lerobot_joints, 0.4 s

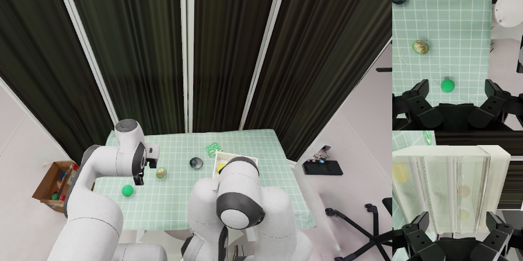R joints 36 28 39 -158 -76 73 49, 264 -113 137, 86 -52 -1, 1 0 100, 85. L joints 1 -41 0 -153 1 113 45, 335 256 318, 2 2 -100, -100 -1 -2, 85. Camera -112 49 1133, 65 -3 -76, -1 -100 2
{"right_j1.pos": 35.7, "right_j2.pos": 28.4, "right_j3.pos": 39.4, "right_j4.pos": -157.8, "right_j5.pos": -76.4, "right_j6.pos": 73.1, "right_j7.pos": 49.4, "right_grip.pos": 100, "left_j1.pos": 0.8, "left_j2.pos": -41.4, "left_j3.pos": -0.3, "left_j4.pos": -153.4, "left_j5.pos": 0.8, "left_j6.pos": 113.5, "left_j7.pos": 44.9, "left_grip.pos": 100}

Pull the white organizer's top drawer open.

{"right_j1.pos": 32.7, "right_j2.pos": 25.7, "right_j3.pos": 36.6, "right_j4.pos": -160.0, "right_j5.pos": -81.6, "right_j6.pos": 75.2, "right_j7.pos": 48.2, "right_grip.pos": 38, "left_j1.pos": 0.8, "left_j2.pos": -41.4, "left_j3.pos": -0.3, "left_j4.pos": -153.4, "left_j5.pos": 0.8, "left_j6.pos": 113.5, "left_j7.pos": 44.9, "left_grip.pos": 100}
